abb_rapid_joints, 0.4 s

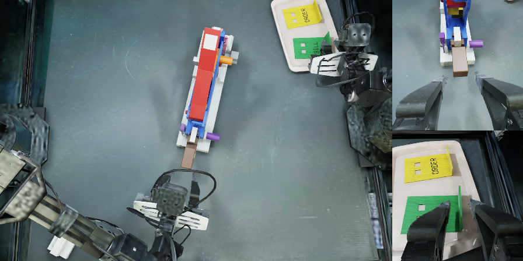R joints -19 3 77 77 -57 -11, 228 -347 34, 87 0 -50, -1 -100 0, 22. L joints -38 35 -3 55 90 -129, -105 38 90, 84 -25 -48, -28 -96 2, 35. Camera -199 8 874, 24 0 -97, -4 -100 -1
T_ROB_R: MoveAbsJ [-19.4,2.6,76.6,77.3,-57.4,-11.3], vmax, fine, tool0;
T_ROB_R: g_MoveTo 22.0;
T_ROB_L: MoveAbsJ [-37.5,34.5,-2.7,55.0,90.1,-129.1], vmax, fine, tool0;
T_ROB_L: g_MoveTo 35.0;

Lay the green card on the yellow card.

T_ROB_R: g_MoveTo 0.0;
T_ROB_L: g_MoveTo 34.5;
